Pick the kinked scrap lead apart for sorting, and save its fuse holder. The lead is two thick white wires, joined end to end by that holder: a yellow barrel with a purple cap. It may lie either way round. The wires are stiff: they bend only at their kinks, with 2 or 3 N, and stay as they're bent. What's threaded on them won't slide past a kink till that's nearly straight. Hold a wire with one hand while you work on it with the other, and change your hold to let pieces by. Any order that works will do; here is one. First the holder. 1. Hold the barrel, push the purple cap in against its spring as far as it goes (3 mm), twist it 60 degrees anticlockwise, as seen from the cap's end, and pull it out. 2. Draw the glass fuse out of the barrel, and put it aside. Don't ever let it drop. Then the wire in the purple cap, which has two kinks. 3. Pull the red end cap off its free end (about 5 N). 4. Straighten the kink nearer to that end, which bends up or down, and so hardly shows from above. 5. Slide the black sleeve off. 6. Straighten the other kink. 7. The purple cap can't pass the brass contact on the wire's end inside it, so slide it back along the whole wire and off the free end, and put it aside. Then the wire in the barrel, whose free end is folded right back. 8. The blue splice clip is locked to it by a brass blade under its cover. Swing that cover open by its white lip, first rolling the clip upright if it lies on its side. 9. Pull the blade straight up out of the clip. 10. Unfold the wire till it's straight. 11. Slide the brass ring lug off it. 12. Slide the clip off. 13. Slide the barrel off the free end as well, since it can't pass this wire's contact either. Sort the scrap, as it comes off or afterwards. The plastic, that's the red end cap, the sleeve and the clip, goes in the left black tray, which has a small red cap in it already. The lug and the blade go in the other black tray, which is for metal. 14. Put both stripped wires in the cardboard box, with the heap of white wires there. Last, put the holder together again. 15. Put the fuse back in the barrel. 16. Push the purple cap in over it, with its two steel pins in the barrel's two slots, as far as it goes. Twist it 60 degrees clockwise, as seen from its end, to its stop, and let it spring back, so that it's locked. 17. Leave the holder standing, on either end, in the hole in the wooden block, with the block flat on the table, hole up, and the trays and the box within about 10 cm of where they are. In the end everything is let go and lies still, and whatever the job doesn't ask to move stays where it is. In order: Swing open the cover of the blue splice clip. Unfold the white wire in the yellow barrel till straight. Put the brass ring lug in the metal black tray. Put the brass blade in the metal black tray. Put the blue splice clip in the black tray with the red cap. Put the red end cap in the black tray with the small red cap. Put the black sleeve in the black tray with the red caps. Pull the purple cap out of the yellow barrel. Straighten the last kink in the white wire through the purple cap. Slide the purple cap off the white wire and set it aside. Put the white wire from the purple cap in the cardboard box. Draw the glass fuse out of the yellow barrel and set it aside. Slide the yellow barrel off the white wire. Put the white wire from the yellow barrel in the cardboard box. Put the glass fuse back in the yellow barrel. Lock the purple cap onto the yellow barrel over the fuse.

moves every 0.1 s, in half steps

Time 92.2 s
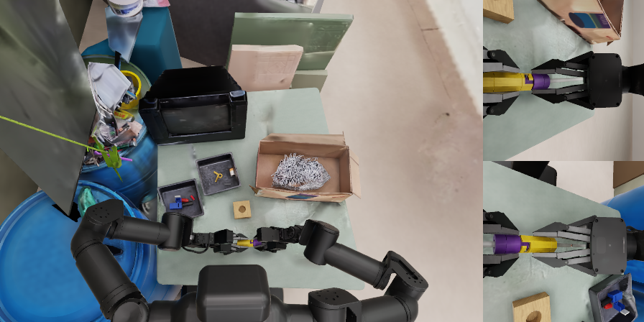C568 R518812292440580497496501600026e616741246 L509813292583555501501501400026e395731289

R490496499503502486490
R490496499502502488490
R488496498502502488490
R490496499517496493490 L501498498484504499490
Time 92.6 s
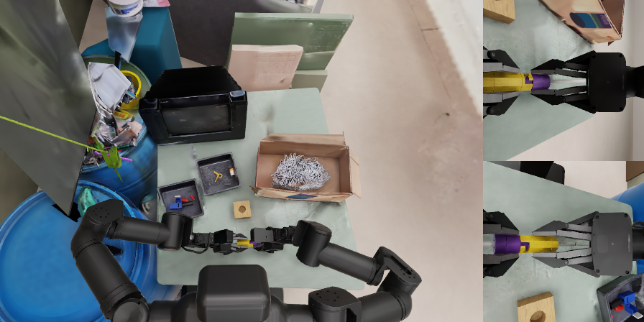C568 R517812292448585500498498600026e614744249 L508813292583556500501498400026e395730290

R489494501532490500490 L503496497469508498490
R494494500537490502490 L504494499465510497490
R494496498537490502490 L505496498466510499490
R493496496537490504490 L505496498465510498490
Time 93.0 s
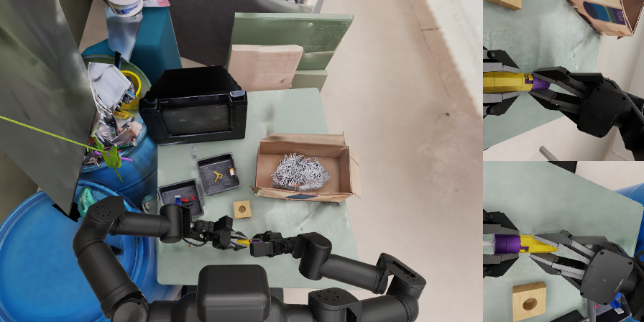C568 R517812292447583519491473596026e617741245 L508813292583553481495473404026e397730291

R495496496535490503490 L505496498465512498490
R495496496535492502490 L508496496465510498490
R495496496535492502490 L508498496465510498490
R506494494518494502490 L506498496480506497490
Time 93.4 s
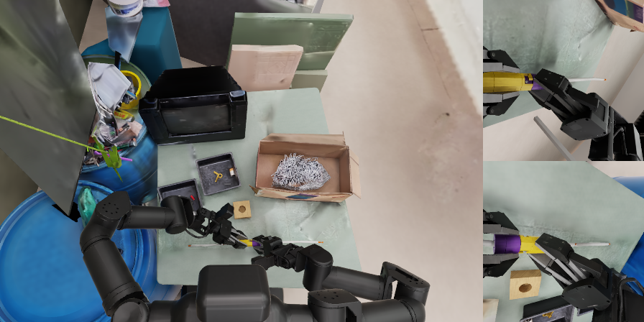C568 R517812292445576535486451586026e619738240 L508813292582545464489452413026e401731294

R520492496 L506498496494502498490
R525490500
R525492502
R522494503
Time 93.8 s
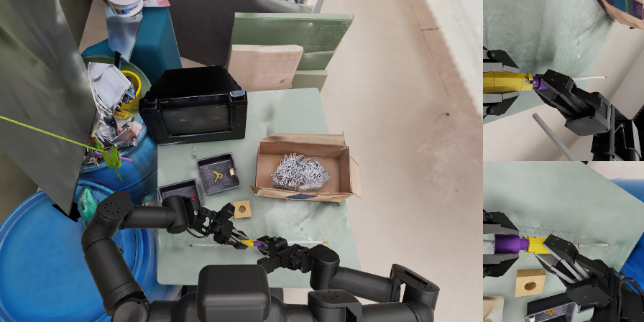C568 R521810292444575535486450586026e622732238 L509812292582544463488451414026e402732294

R514496503
R511496504
R512496502
R514496503
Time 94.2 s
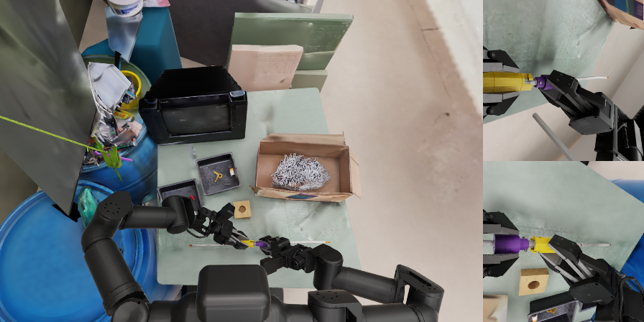C568 R523809292444575535486450585026e623730237 L509812292582544463488450414026e402732294

R514498503
R516498503
R511498504
R507498504
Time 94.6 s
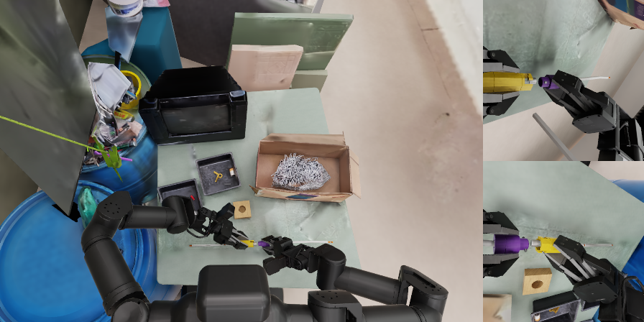C568 R526809292444575535486450585026e623727237 L509812292582544463488450414026e402732294

hold
hold
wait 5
R496510486485500506490 L499508516514500507490
R492522474469502510490 L497516533530498512490
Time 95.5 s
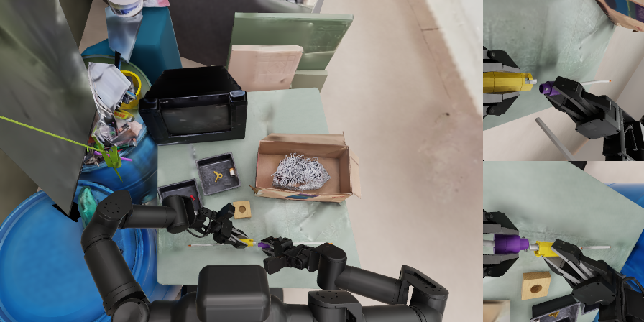C568 R525811289442576529488457589026e623728237 L508814294580550467490456411026e402731294

R492528474464502511490 L500514538536498512490
R489526475466502514490 L499516534535498514490
R489532482466502514490 L497518527535498514490
R488538485464502513490 L495518521535500514490
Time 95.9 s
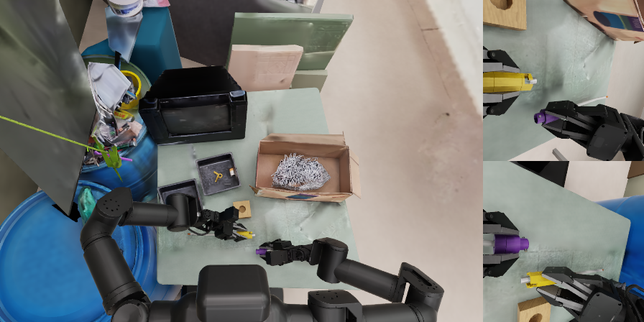C568 R523818284434575507493484598026e622732239 L507819302574566486496483401026e403727296

R487538494471502511490 L495520509528500512490
R489532501478502507490 L497516501523500508490
R489528501483502507490 L497516497517500506490
R489520501487500506490 L497512497513500505490
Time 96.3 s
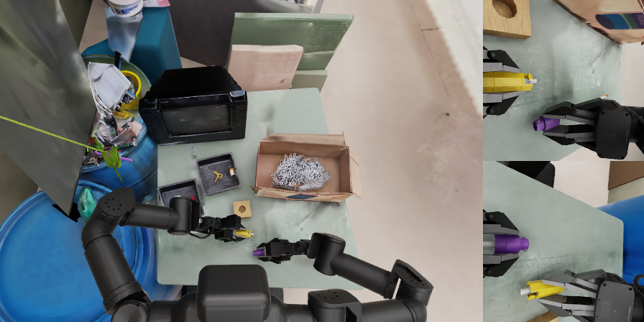C568 R521823284431572499494496600026e619737241 L507822303571570495498495400026e403727297

R494514498490500503490 L499506497508500503490
R496510499 L499508496504500501490
R498512499 L500510500504500501490
R497514497 L501512498
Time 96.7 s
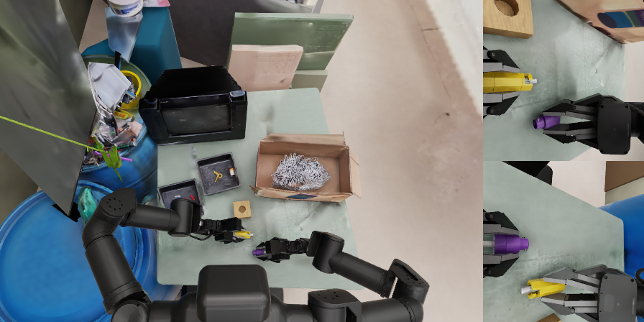C568 R521825284430572497495498600026e618740242 L506824302570571497498498400026e404727297

R498514495497500501490 L499512502504500501490
R496514494 L500514500
R498514495 L500512500
R498508493 L500506500
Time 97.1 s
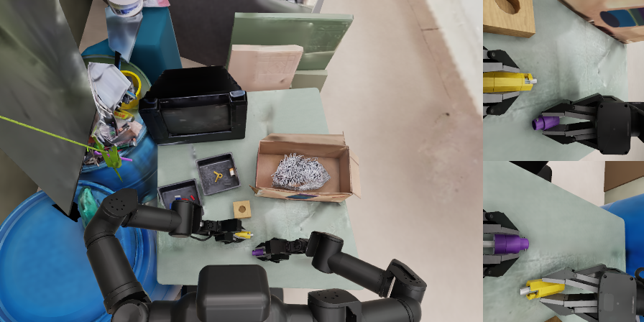C568 R520827284430571497495499600026e617741242 L506826302570572498498499400026e405729297

R500504494
R500504494
R500504494
R500504494
R500504494
R500504494
R500504494
R500504494
R500504494
R500504494
R500504494
R500504494
R500504494496498499514 L498502499501500503516
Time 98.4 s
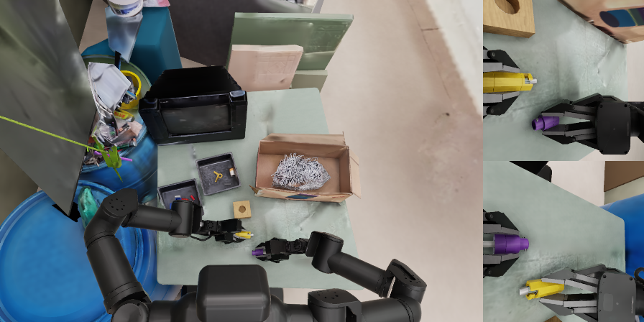C568 R520827284429571497494499600026e617741242 L506826303570572498498500400027e405729297

R500504494496498499513 L498502499501500503516
R501504498498500499511 L498502499502500501514
L504496501501500498505
L502496501
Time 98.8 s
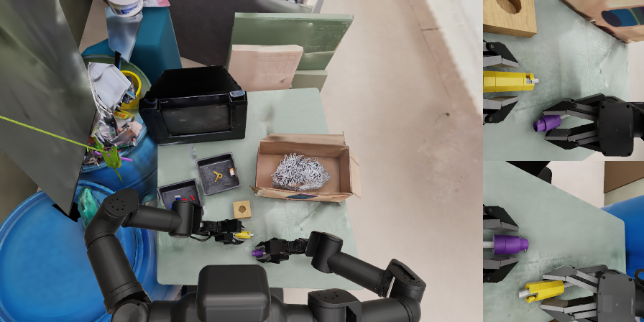C568 R520827284430571496494500600037e617741242 L506827302569572499498500400041e404728297

hold
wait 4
R519486500 L485480501
R538470500 L468462500
R551468507501500496500 L483464488
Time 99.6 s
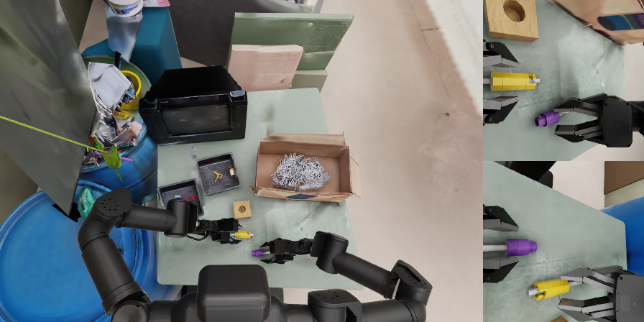C568 R525825283431572495494501600037e620737241 L503822302570572499498500400041e401725296

R554474510503500492500 L508470471502498501500
R556480511503500491500 L534482463500496500500
R556484511503498491500 L546490463
R556486511501498490500 L552494461499498497500
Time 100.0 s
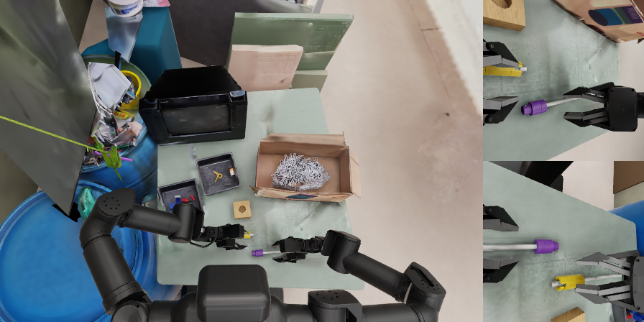C568 R537822284436577495494501600037e623729238 L509818296570572501501501400041e404725297

R557486513501500490500 L552496459
R553486512503500491500 L547498461500498500500
R543488510503498492500 L541496467
R535490510502498494500 L532498473499498497500
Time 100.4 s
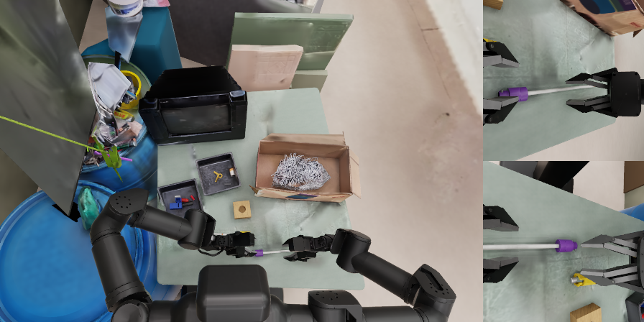C568 R547821285441581495494501600037e625723236 L518818290570571502503501400041e410728299

R520492509 L518500485
R516494508503500497500 L515500486
R517492506 L518498489
R517492506501500496500 L517500487
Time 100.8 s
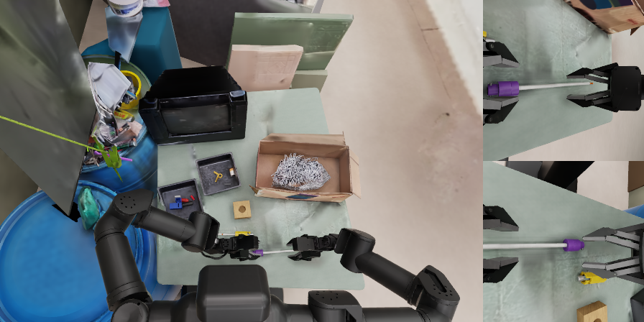C568 R552821285443582496494501600037e625720236 L521817287571571503504500400041e412730300

R514494507 L512500489
R510492508 L511500491
R510492508503498499500 L511500491
R512494508 L512500489500498500500
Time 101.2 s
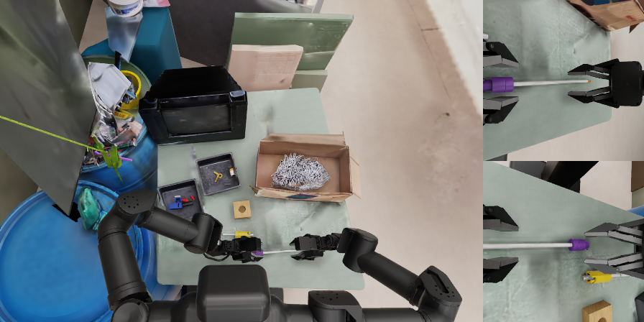C568 R554820286445583496494501600037e625719235 L523817286571571503504500400041e414731300

R511494506 L511500491
R506494506 L509500492
R501494504 L503500497
R498494506
